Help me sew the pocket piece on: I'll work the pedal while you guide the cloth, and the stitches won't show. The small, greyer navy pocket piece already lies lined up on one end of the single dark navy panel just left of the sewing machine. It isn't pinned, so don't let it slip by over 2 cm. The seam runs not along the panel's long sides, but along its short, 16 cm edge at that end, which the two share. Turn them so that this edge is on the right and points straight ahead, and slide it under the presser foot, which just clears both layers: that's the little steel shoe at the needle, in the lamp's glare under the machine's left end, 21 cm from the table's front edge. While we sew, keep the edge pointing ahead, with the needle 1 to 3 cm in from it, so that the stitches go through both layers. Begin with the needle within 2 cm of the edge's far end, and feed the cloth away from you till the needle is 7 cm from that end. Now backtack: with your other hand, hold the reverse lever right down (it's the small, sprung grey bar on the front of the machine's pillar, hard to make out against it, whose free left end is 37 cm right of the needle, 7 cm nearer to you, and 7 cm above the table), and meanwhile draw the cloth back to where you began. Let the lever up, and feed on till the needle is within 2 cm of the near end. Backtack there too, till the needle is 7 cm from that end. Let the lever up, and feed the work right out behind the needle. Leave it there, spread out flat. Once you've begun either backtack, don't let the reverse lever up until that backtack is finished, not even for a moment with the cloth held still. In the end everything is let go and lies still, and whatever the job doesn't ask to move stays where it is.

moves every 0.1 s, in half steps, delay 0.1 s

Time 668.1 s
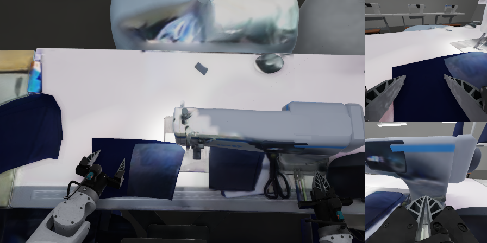C573 R596752290494522597600501506000e561698173 L445779305525553581596501470082e403697194

L520516436496474498500
L524516439496480498500
L523518446496488498500
L520518454496492498500
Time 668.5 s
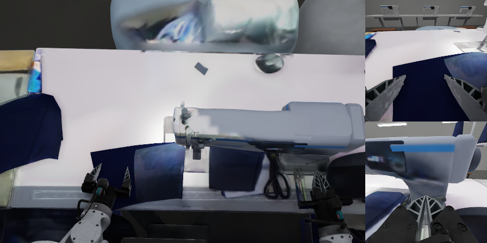C573 R596752290494522597600501506000e561698173 L447779296510551585599501488082e412697185

L511518467494496499500
L511516469494498499500
L511516467494500501500
L513518467494500501500
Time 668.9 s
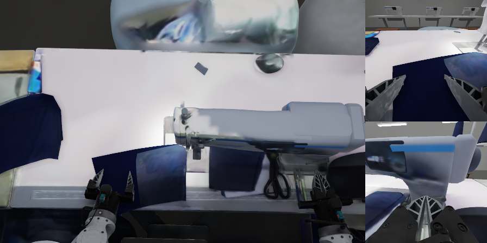C573 R596752290494522597600501506000e561698173 L449779293507551586600500491082e414697183

L511518471494500501500
L511518471494500501500
L509518471494500501500
L509518469494498501500
